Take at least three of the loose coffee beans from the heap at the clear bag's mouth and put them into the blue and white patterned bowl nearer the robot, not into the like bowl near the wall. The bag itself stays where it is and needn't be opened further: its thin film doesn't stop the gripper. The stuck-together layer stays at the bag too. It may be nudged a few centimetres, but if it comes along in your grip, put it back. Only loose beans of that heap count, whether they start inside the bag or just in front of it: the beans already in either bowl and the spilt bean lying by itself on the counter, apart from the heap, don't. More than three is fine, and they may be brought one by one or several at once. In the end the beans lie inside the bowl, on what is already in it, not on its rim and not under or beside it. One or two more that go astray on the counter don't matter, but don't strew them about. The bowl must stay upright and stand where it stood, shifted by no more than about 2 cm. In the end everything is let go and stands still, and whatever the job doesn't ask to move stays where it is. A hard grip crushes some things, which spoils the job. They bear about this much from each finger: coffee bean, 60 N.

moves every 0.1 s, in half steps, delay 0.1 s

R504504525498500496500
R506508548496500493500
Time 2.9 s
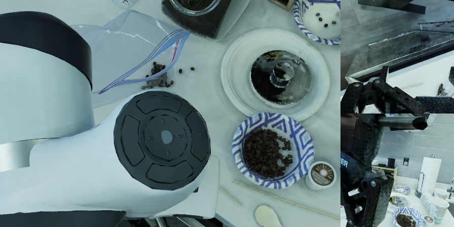C567 R484654281480598510441480578088e384557252

R511514575496502491500
R511522595496504491500
R511524595496504493500
R513530594496504493500
R515532593498504492500
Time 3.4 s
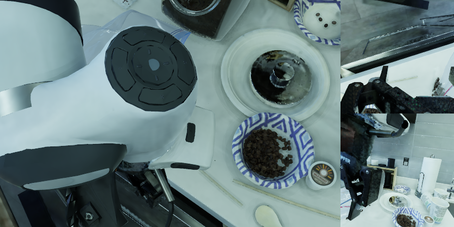C567 R486657296485599507439485578088e386556254

R514534596498504492500
R510526569499504494500
R510528569497506495500
R511532572499506494500
R516536586498506492500
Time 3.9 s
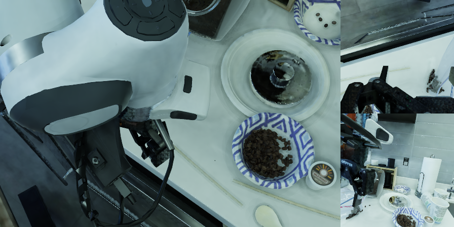C567 R487662310489599505439489579088e392555259

R511528568499504494500
R512534570497504495500
R514536573499504494500
R518540585499506494500
R516532568500504496500
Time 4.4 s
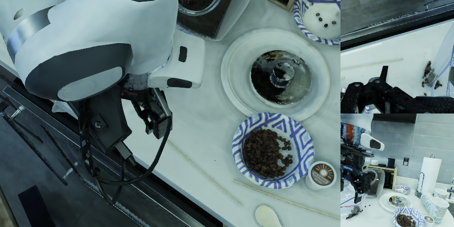C567 R488668322494600503439494579088e399554264

R516538568498504496500
R518544572497506495500
R518550576499506494500
R518558576496504493500
R517558570496504493500
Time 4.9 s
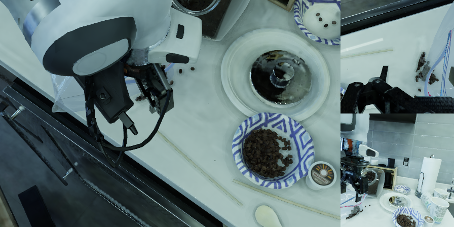C567 R490676335497600502440496580088e406554271

R518554558496504493500
R517536539496504493500
R516530528497502495500
R515526522
R514524520
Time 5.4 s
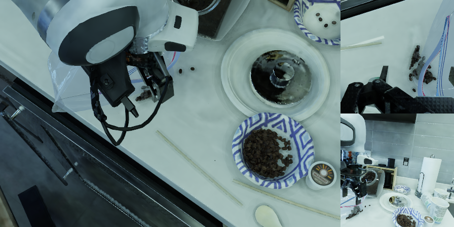C567 R490685342499600501440499580088e414555278

R512524521
R512520519
R511520517
R510518515
R511518513
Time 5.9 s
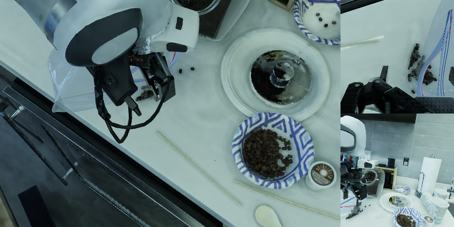C567 R491689344499600501440499580088e417556280

R510516511
R509512509
R509506509
R508502507
R508500507
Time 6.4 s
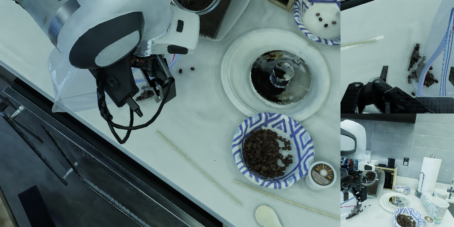C567 R491691344499600500440499580088e418556282

R508498507
R508500507
R505500506
R503500505
hold
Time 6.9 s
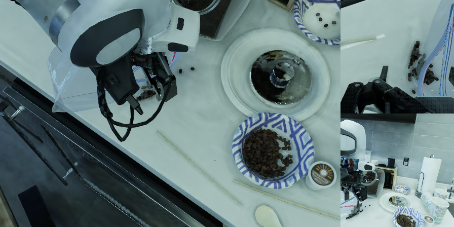C567 R492691345500600500440500580088e419556282

hold
hold
hold
hold
R496520502500500500460
R493534504500500500460
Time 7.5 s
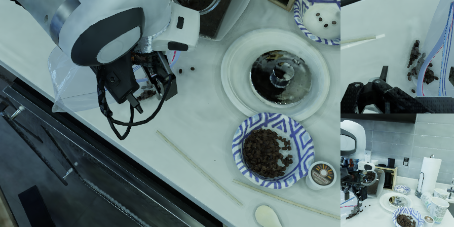C567 R492691345500600500441500580084e420557283

R491540504500500500460
R490544503500500500460
R491540500500500500460
R490534498500500500462
R492528497500500500472
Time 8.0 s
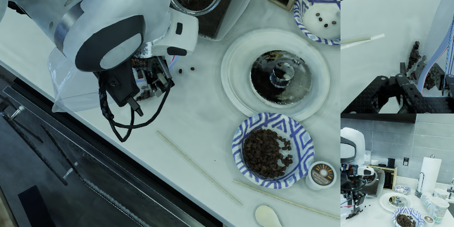C567 R492698347500600500441500580032e423558286

R491520496500500500483
R491518496500500500493
R491518496
R491520496
R493516495
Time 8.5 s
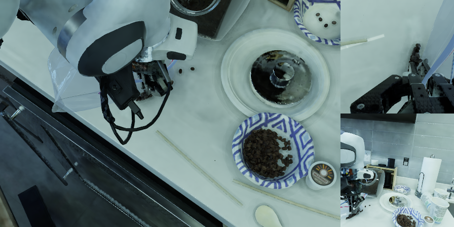C567 R492701347500600500441500580014e425559288

R492512493
R492506493
R493502495
R493500495
R493500495
R493500495
R495500494
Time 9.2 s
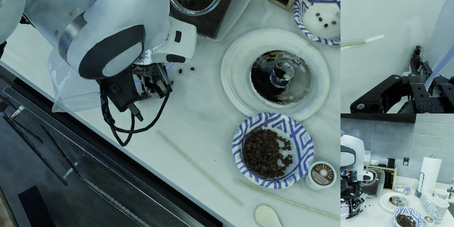C567 R491703347500600500441500580014e426560288

R496498496
R498496496
R499494498
R499494498
R499494498
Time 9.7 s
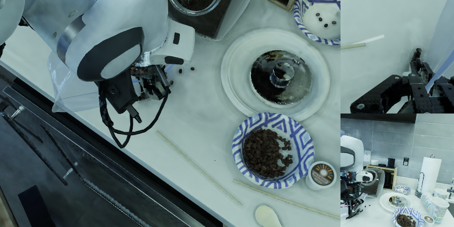C567 R491703347500600500441500580014e426560288

R499496498
hold
hold
hold
hold
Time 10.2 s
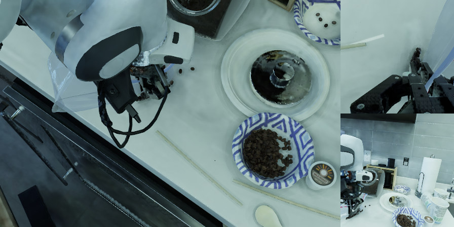C567 R491703346500600500441500580014e425559288

R499506498
R499510498
R499514498
R500518500
R503520501
R504522504
R506526504
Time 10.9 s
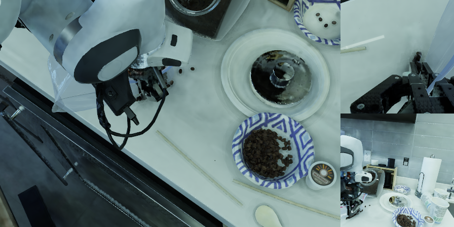C567 R490704346500600500441500580014e425559288

R507528505
R507530505
R506530504
R500500500
hold
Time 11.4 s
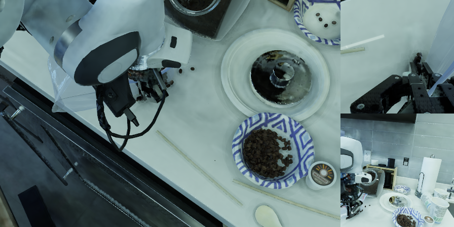C567 R490705346501600500441500580014e426560288

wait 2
R500502500
R500506500
R500506500500500500485
R500506500500500500485
R500506500500500500489
R500506500500500500495
R500506500500500500495
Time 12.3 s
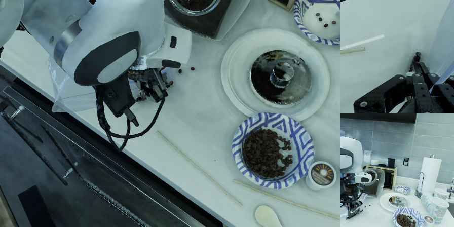C567 R490705346501600500441500580005e425559288

R500506500500500500495
R500506500
R500506500
R500506500
R500506500
R500504500
R500504500
R500504500
R500504500
R500504500
R500504500
R500504500
R500504500
R500484500
R500464500
R513440494
R524416486
R522424485
R516440488
R507462492
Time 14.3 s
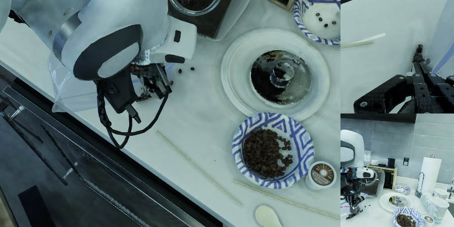C567 R493697345502600501442500581005e422558285

R502476495
R503484496
R504490498
R504496500
hold
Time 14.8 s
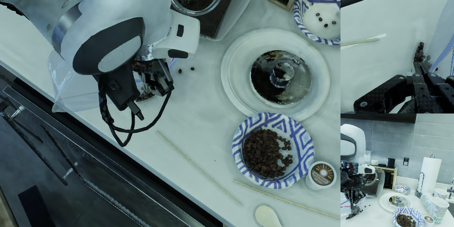C567 R493694344501600500440501580005e420557283

hold
R497502504
R497502504
R497502504
hold
